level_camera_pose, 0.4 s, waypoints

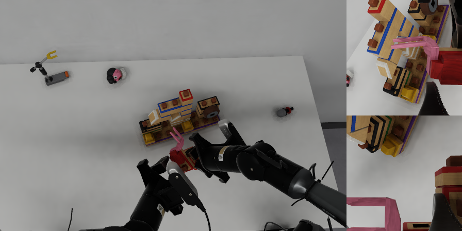R 55 714 216, -52 82 26, 57 55 -60, 31. L -4 658 174, 27 58 77, 56 55 -62, 42. Camera 853, 0 90 43, 100 -1 0
R514678304448582526557555440031 L499665294527558577556555438042

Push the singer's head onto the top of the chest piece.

R514678304448582526557555440020 L475665298512560579568553450049
